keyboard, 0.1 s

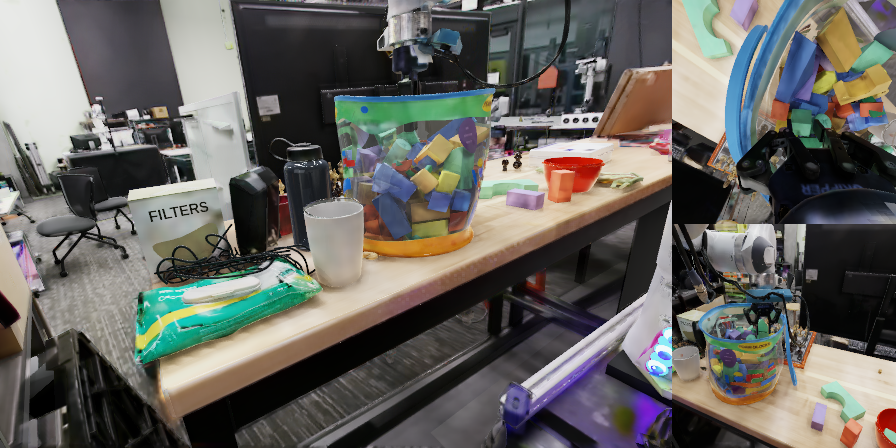R 166 46 766, 1 100 -1, -38 -1 -92, 42. Camera 269, -3 33 94, 100 8 0

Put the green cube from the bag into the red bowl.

> x40
